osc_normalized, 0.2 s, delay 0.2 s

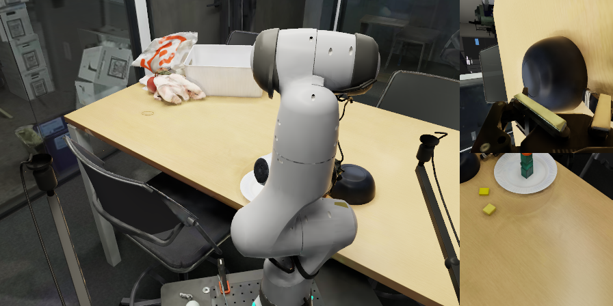R 385 -268 54, 33 -81 -48, -18 45 -88, 88. Camera -515 197 842, 81 -11 -57, -13 -99 -1

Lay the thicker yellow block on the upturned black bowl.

[0.000, -0.005, -0.002, 0.000, 0.000, 0.000, -1.00]
